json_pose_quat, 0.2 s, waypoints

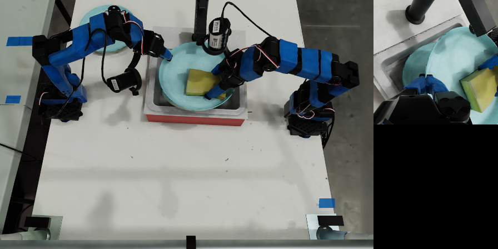R 15 -63 154, 5 60 -80, 100 -9 0, 43. L 69 41 163, 15 -57 -81, -48 -75 45, 3. Camera -279 -17 669, 34 1 -94, 7 -100 1
{"right": {"position": [0.015, -0.063, 0.154], "rotation": [0.216, -0.700, -0.639, -0.235], "gripper": 0.043}, "left": {"position": [0.069, 0.041, 0.163], "rotation": [0.276, 0.925, -0.216, 0.145], "gripper": 0.003}}

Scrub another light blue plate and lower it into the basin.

{"right": {"position": [0.040, -0.066, 0.148], "rotation": [0.209, -0.719, -0.617, -0.242], "gripper": 0.041}, "left": {"position": [0.069, 0.040, 0.165], "rotation": [0.274, 0.927, -0.208, 0.147], "gripper": 0.000}}
